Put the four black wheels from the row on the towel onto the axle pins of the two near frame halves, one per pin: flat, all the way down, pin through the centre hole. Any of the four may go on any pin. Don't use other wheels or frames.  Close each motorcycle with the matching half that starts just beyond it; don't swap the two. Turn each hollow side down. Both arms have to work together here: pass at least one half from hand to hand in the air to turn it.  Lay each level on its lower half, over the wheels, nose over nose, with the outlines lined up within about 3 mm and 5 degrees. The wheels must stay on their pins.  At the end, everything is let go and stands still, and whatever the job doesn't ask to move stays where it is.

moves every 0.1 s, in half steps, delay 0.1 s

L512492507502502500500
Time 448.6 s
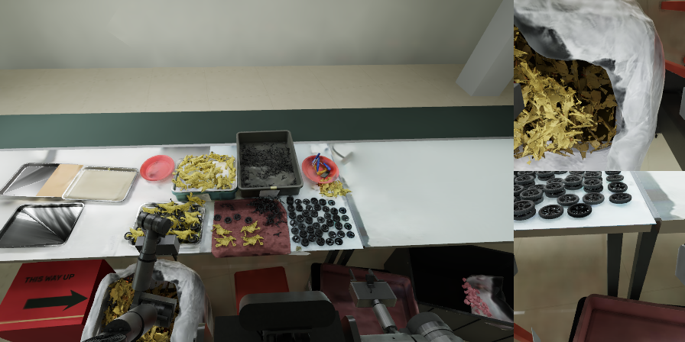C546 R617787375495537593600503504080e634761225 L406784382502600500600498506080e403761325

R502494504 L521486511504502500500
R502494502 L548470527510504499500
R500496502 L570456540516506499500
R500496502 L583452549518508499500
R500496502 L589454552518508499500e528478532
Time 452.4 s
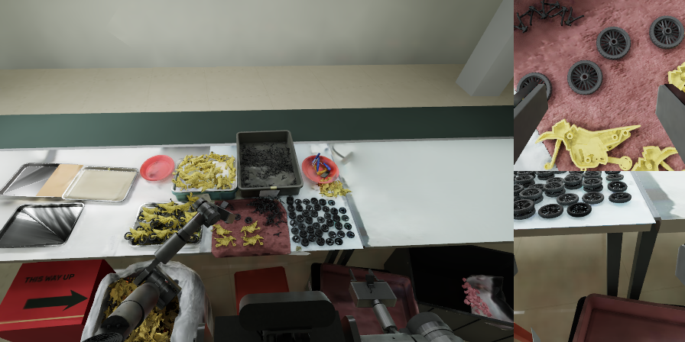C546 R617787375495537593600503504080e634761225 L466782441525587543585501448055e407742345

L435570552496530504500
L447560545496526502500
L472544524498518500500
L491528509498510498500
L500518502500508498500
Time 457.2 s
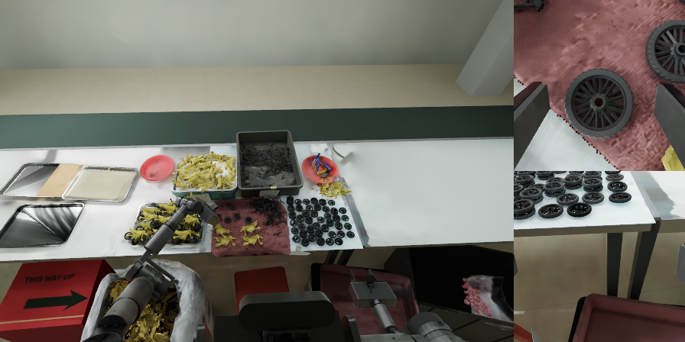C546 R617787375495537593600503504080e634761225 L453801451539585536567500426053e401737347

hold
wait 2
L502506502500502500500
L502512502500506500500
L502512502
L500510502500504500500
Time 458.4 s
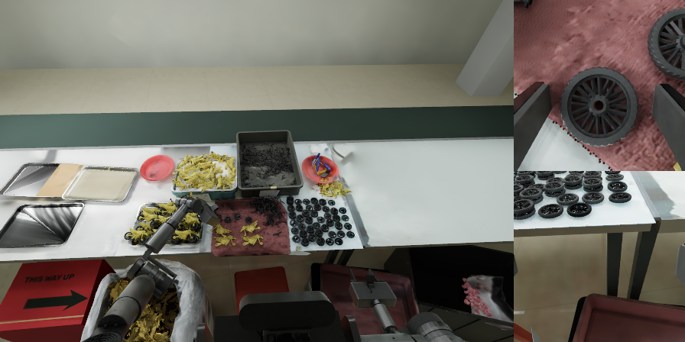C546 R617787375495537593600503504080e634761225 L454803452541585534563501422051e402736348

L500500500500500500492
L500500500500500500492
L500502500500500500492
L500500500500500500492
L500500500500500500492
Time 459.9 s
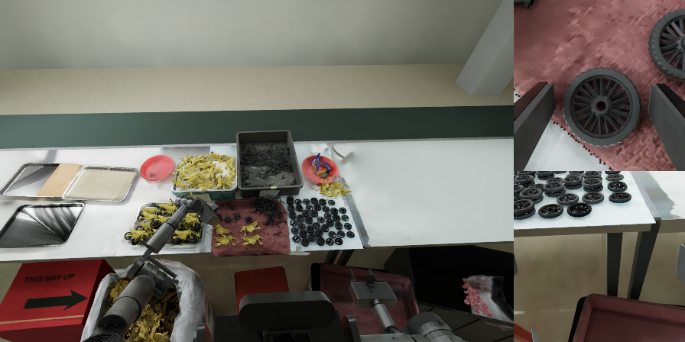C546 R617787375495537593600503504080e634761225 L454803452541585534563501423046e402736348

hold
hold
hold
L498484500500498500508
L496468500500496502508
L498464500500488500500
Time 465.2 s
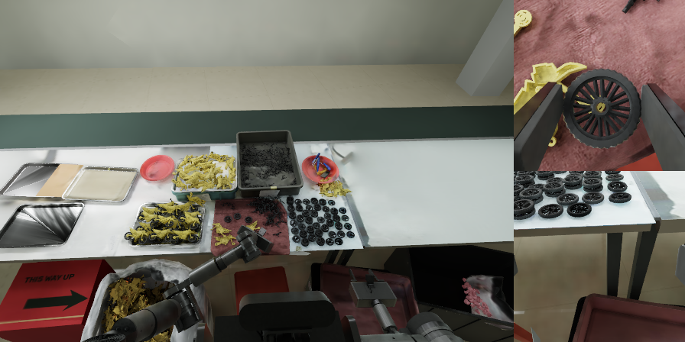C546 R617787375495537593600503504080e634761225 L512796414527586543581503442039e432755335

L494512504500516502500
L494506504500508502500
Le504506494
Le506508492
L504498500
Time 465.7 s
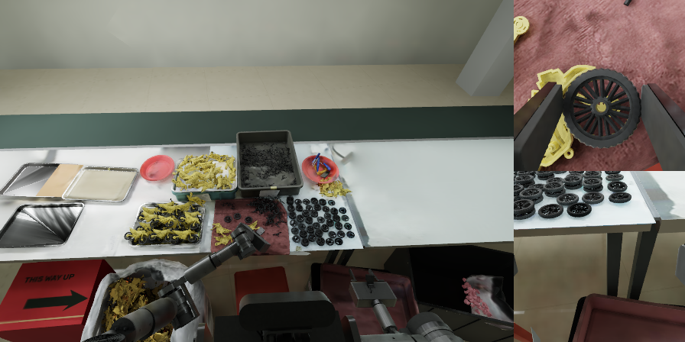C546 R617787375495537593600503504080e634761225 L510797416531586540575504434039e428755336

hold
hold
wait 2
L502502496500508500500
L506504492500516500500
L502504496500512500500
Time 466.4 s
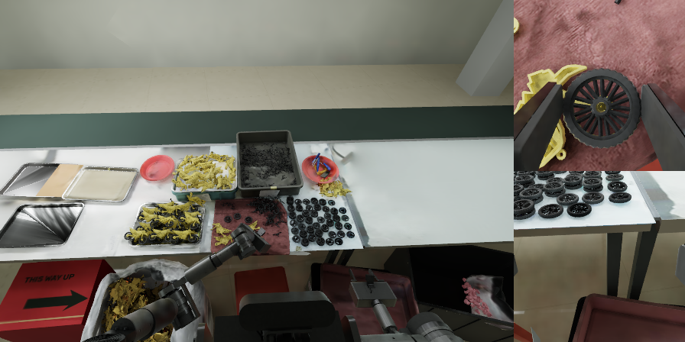C546 R617787375495537593600503504080e634761225 L511798414532587538572504431039e428755335

L498504500500506500500
hold
hold
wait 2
L498498504500508500500
L496498508500516500500
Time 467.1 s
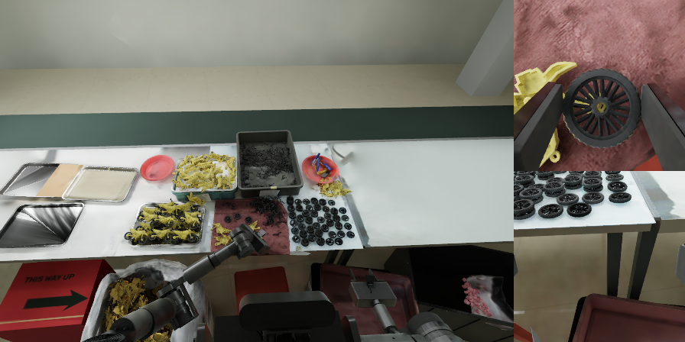C546 R617787375495537593600503504080e634761225 L512799414535587536568504426039e427755336

L491496509500510500500
L494498508500504500500
hold
hold
hold
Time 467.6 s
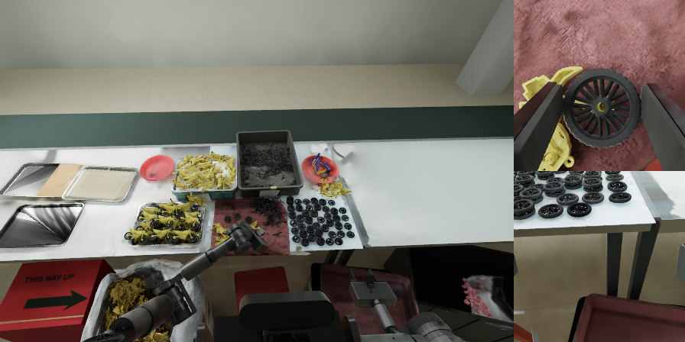C546 R617787375495537593600503504080e634761225 L511798415537587534563503422039e425753338

hold
L500502500500504500500
L502504498500508500500
L500504500500512500500
L498506500500514500500
L500506500500514500500
L504506500500516500500e502498502
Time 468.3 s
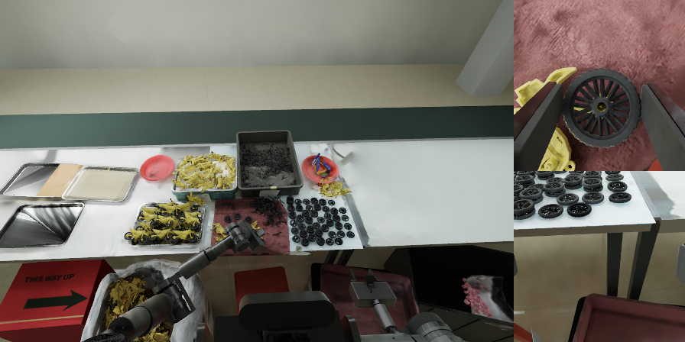C546 R617787375495537593600503504080e634761225 L511799414540587530555503416039e423752339

L504502500500510500500e504500500
hold
hold
hold
hold
L500500500500502500514
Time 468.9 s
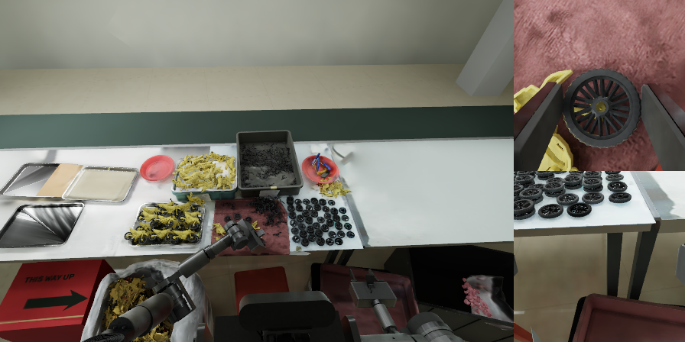C546 R617787375495537593600503504080e634761225 L511800415542587528550504413039e423752339

L500500500500500500507
hold
hold
hold
hold
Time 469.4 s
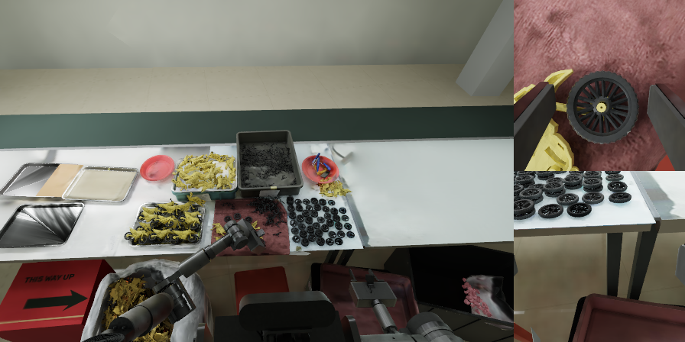C546 R617787375495537593600503504080e634761225 L511800415542587528550504413047e423751339

hold
L498486500
L496474502
L477472521500492500507
L458476535498486502507
L433482554496482502500
L416484567496478502500
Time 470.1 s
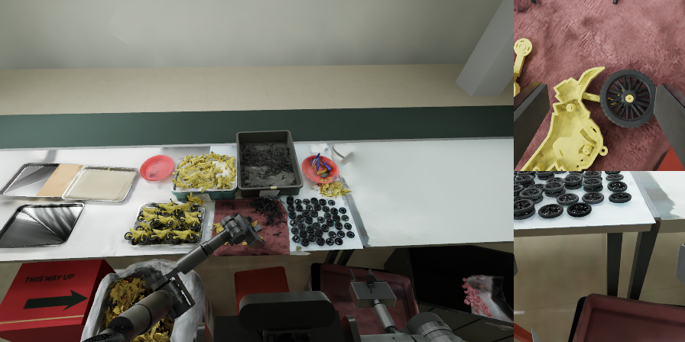C546 R617787375495537593600503504080e634761225 L506795419540587529555503417053e422749341

L405492572496476504500
L407496572496478504500
L407500570494478502500
L407502570494478502500
L410502568496480504500
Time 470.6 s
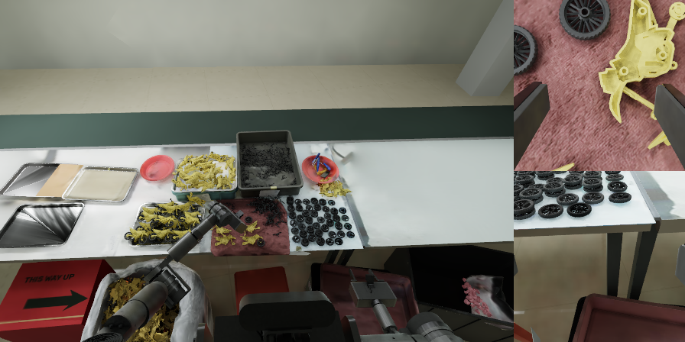C546 R617787375495537593600503504080e634761225 L483794437532590531571499430053e416742347

L412500567496482504500
L437508548498482502500
L464516532498484502500
L489524511498488502500
L502524502500490502500
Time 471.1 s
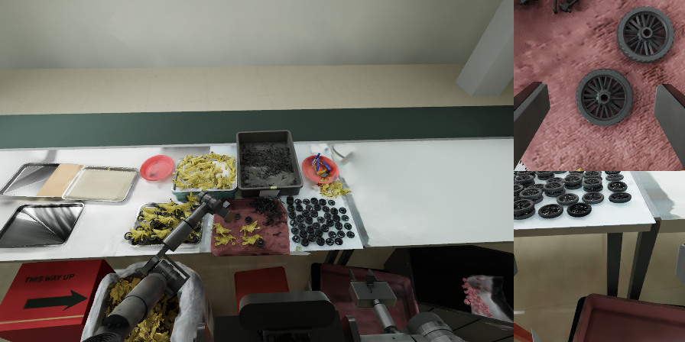C546 R617787375495537593600503504080e634761225 L466797449524591533581500441053e415735351

L506518498
L504512496500496500500
L502506498
Le494494504
Le494492506
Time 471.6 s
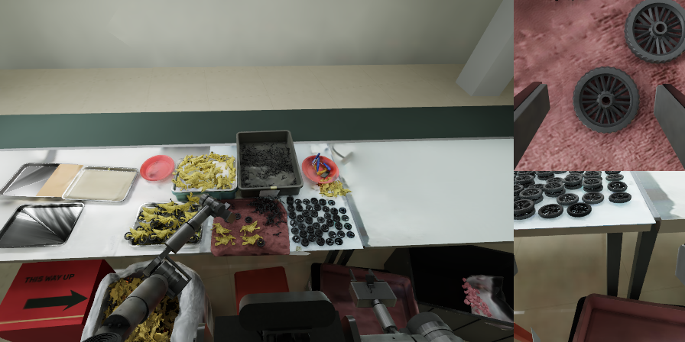C546 R617787375495537593600503504080e634761225 L467800449523591534584500445053e416736350

L496498502
hold
hold
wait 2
L500506502
L498510506500496500500
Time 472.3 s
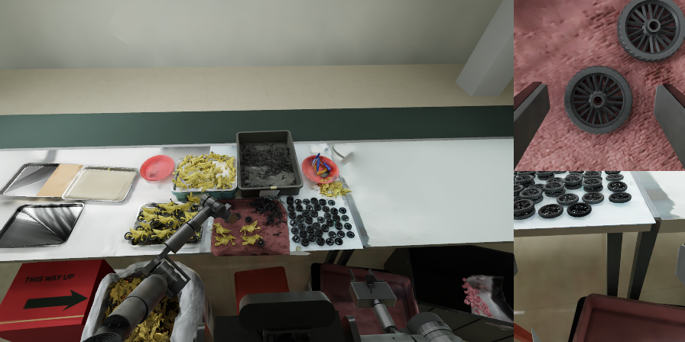C546 R617787375495537593600503504080e634761225 L467801449522591534584500445053e416735351

L498512504500494500500
L502512502500494500500
L502510500
L502506498
L500504498500498500495
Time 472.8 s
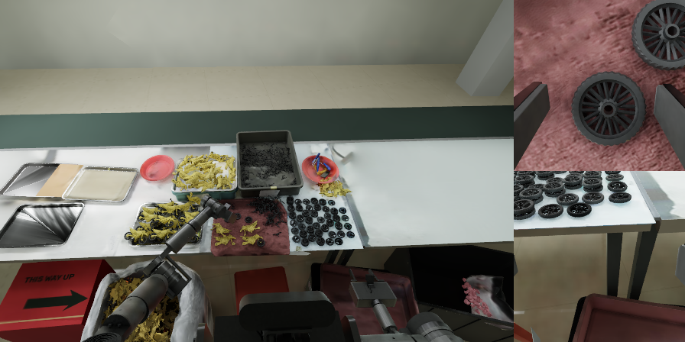C546 R617787375495537593600503504080e634761225 L467802450521591536586500449053e417735351

L500502500500498500495
L502502500500500500492
L502500500500500500492
L500500498500500500492
L500500500500500500492
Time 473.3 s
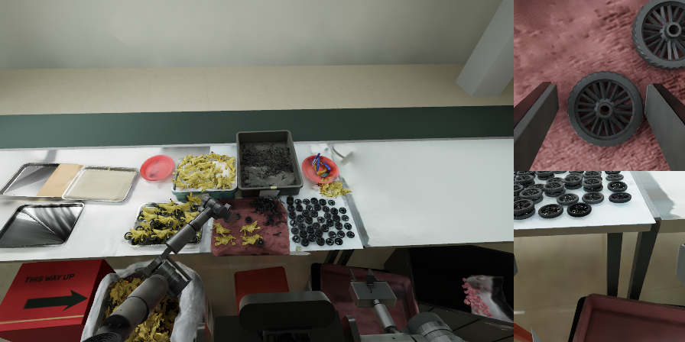C546 R617787375495537593600503504080e634761225 L467803450521591536586500449042e417736350

L500500500500500500492
L500500500500500500492
L500500500500500500492
L500500500500500500495
L500500500500500500495
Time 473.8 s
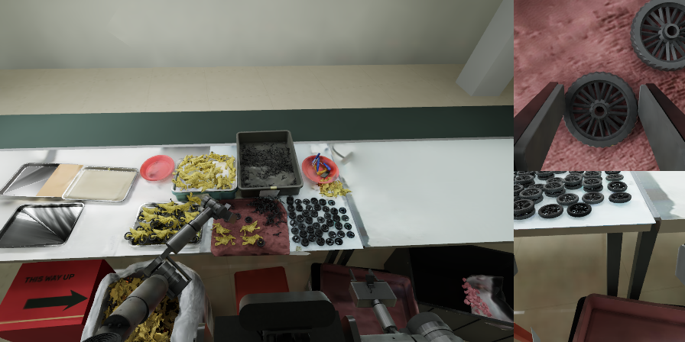C546 R617787375495537593600503504080e634761225 L467803450521591536586500449037e417736350

L500500500500500500506
hold
hold
hold
L500500500500500500514
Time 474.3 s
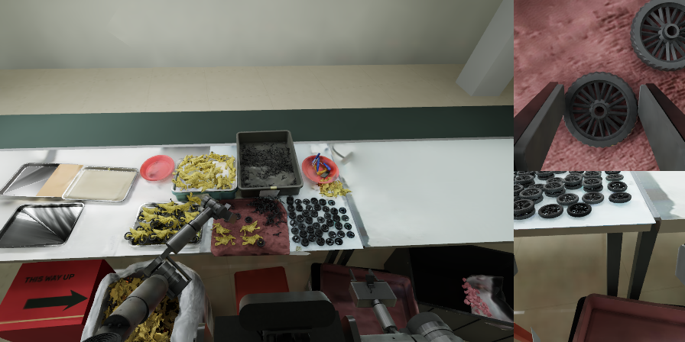C546 R617787375495537593600503504080e634761225 L467803450521591536586500449037e417736350

L500500500500500500508
hold
hold
hold
hold
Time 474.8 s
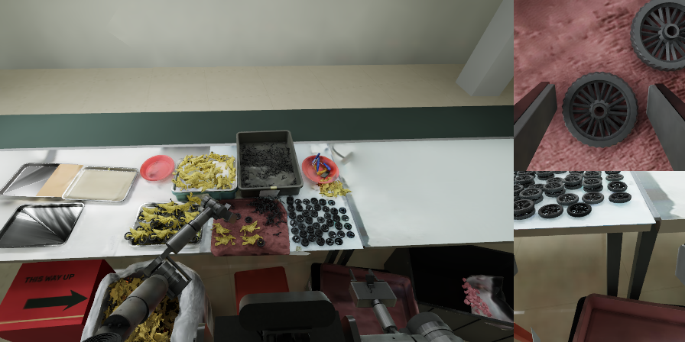C546 R617787375495537593600503504080e634761225 L467803450521591536586500449046e417736350

hold
L498482500500502500508
L496462502500504500508
L492460501500512498500
L490466499500520498500
L492494500500506500500
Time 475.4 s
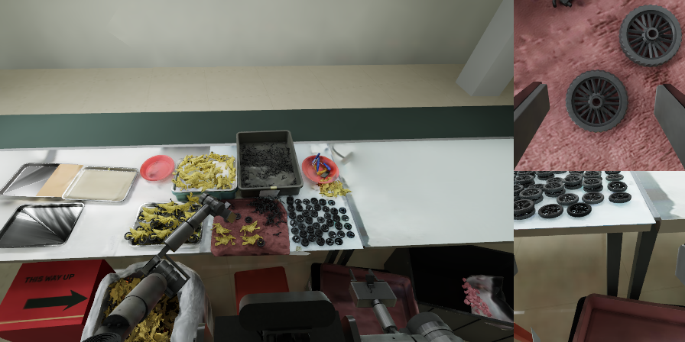C546 R617787375495537593600503504080e634761225 L467798449524591533582499443053e415734351

L500518502500492502500
L504522498500494502500
L506514496
L502506498
hold
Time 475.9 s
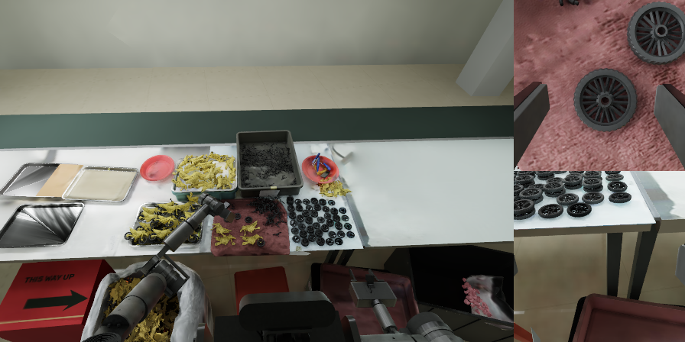C546 R617787375495537593600503504080e634761225 L466799450523591534583500444053e415734351

hold
hold
L502508500500496500500
L502518502500492500500
L504520500500492500500
L504518498500494500500
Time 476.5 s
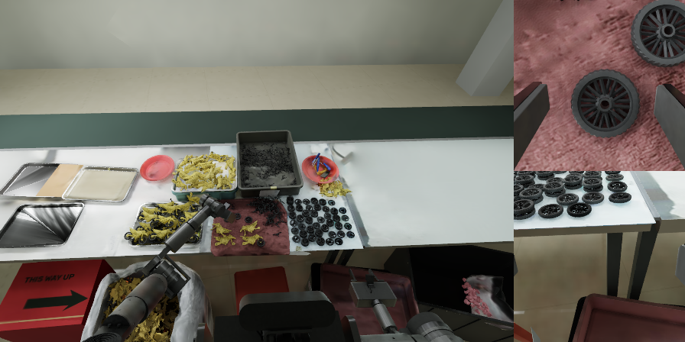C546 R617787375495537593600503504080e634761225 L466801450521591535585500448053e416735351

L502516498500496500500
L500512498500496500500
L500506500500498500495
L500502500498500500495
L500500500498500500492
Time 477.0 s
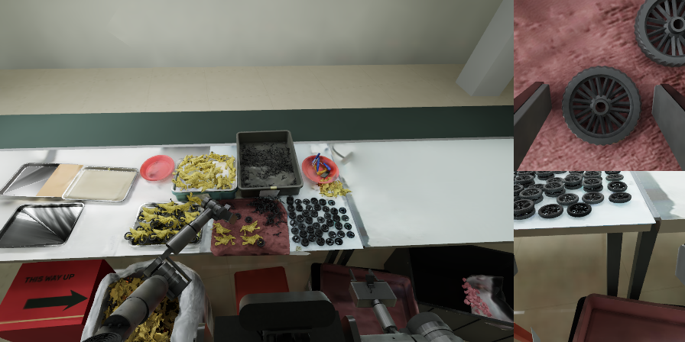C546 R617787375495537593600503504080e634761225 L467804450520591536587500451051e417736350

L500500500500500500492
L500500500500500500492
L500502500500500500492
L500500500500500500492
L498500500500500500492
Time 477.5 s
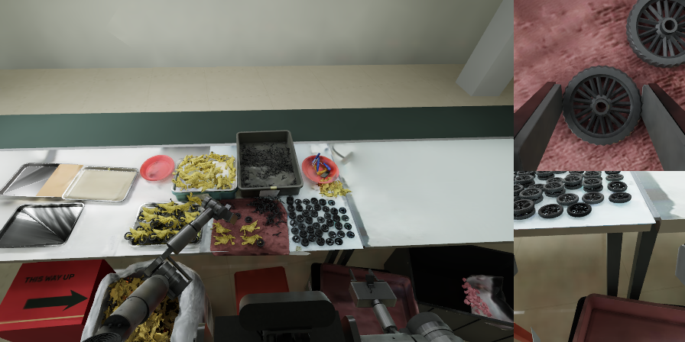C546 R617787375495537593600503504080e634761225 L468804450521591536587500450039e417736350

L498500500500500500492
L500500500500500500495
L500500500500500500506
hold
hold
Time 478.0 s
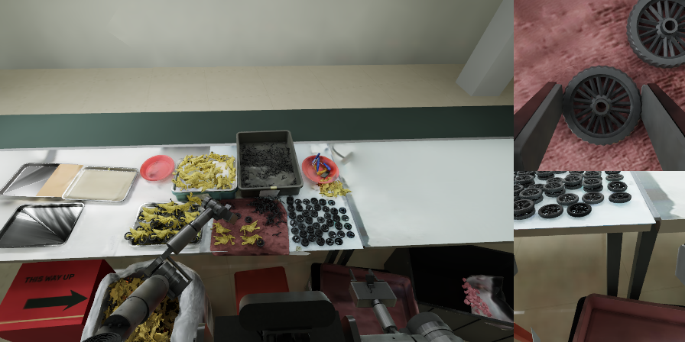C546 R617787375495537593600503504080e634761225 L468804450521591536587500450039e417736350

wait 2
L500486500
L498470500
L515456477500510500500
L531448456500518502500
L546454433502534502500
L557462417502550502500
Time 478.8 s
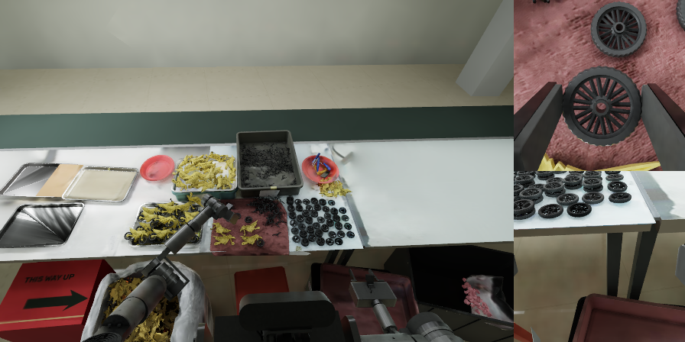C546 R617787375495537593600503504080e634761225 L472794443523591533581501442039e414737350

L562482408500568504500
L564496406500582504500
L557500415500574504500
L551500425500564502500
L531508454500520500500
